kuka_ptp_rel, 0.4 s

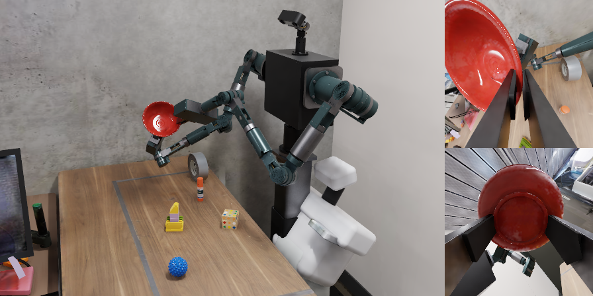R joints -60 106 129 -41 91 113 -52, 556 -124 348, 6 75 65, 60 50 -63, 61. L joints -122 -96 144 -111 -24 71 22, 488 -68 375, 36 -79 -49, -91 -17 -39, 6. Camera 944 1675 914, -32 -88 -34, -94 34 0

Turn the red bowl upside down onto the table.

R: PTP_REL {A1 -11.05, A2 4.04, A3 -6.11, A4 -29.87, A5 -7.11, A6 -11.35, A7 22.68}
R: GRIP(20.9)
L: PTP_REL {A1 6.47, A2 4.69, A3 -10.44, A4 1.21, A5 -20.75, A6 -11.44, A7 5.19}
L: GRIP(0.0)
